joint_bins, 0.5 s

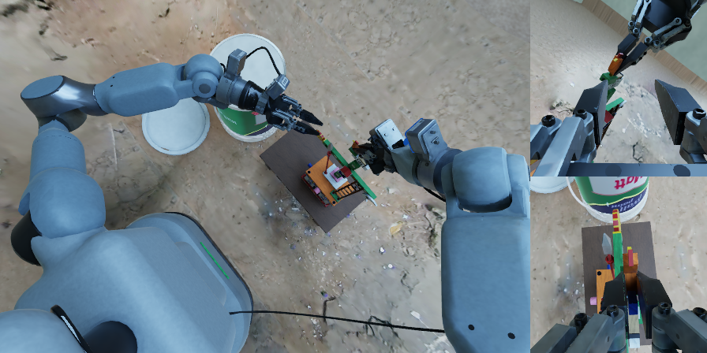R joints 62 65 -103 77 78 -21 -57, 549 -17 557, 0 48 -88, 100 -2 -1, 10. L joints 44 -28 -4 -107 -90 23 30, 499 83 587, 43 -90 -4, -74 -38 56, 39. Camera 274 3 1205, 9 11 -99, 77 -64 0

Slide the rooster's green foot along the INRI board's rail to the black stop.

128 128 128 128 128 128 128 0 60 110 166 174 202 144 198 96
